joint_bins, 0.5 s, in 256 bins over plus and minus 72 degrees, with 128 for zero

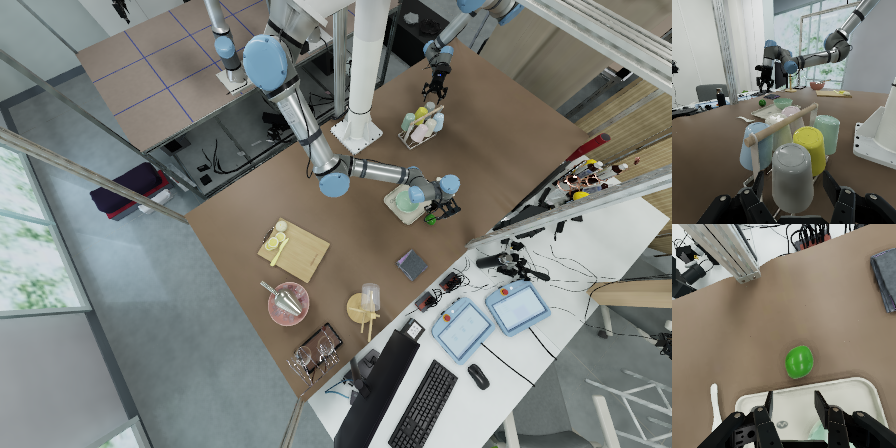R joints 48 -31 53 -64 121 73, 705 -85 120, 11 18 -98, -23 -95 -20, 56. L joints 18 -69 -92 -227 -42 -2, 204 412 149, 50 -78 -37, -84 -54 0, 80. Camera 701 -768 1222, -23 19 -95, 64 77 0

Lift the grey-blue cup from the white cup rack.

135 110 153 164 154 149 101 123 125 129 132 124 125 115
